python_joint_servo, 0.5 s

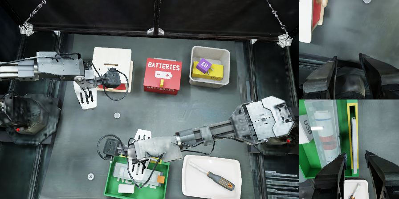R joints 14 34 -23 0 76 24, -131 32 101, -2 4 -100, 99 -16 -2, 30. L joints 14 -13 31 2 77 -5, 68 234 151, -1 12 -99, -96 -29 -3, 37. Camera -182 12 923, 30 0 -95, 4 -100 1
right.servo_j([0.251, 0.597, -0.405, 0.000, 1.329, 0.424])
right.gripper.move(0.030)
left.servo_j([0.236, -0.228, 0.547, 0.028, 1.339, -0.086])
left.gripper.move(0.037)

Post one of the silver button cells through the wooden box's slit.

right.servo_j([0.260, 0.507, -0.398, -0.001, 1.399, 0.409])
right.gripper.move(0.032)
left.servo_j([0.130, 0.176, 0.306, 0.023, 1.377, -0.008])
left.gripper.move(0.036)
